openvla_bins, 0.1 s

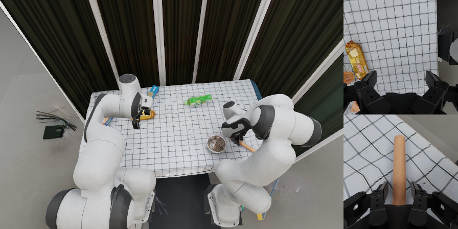R 462 179 1225, 41 72 56, -61 67 -42, 41. L -179 36 1004, 0 56 83, -6 83 -56, 85. Camera 1165, -1 -54 -84

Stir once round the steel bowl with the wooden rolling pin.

128 128 128 129 128 128 162 128 128 128 128 128 128 255
